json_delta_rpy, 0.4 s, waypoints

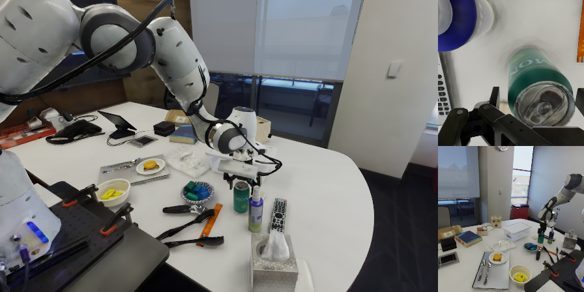R 556 -335 90, 0 0 -100, -14 99 0, 86. Camera -61 -624 649, 75 48 -46, 52 -85 -2

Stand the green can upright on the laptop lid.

{"arm": {"position": {"x": -1.7, "y": 0.3, "z": 1.4}, "rotation": {"roll": 0.1, "pitch": 0.2, "yaw": 0.0}, "grip": 0.92}}
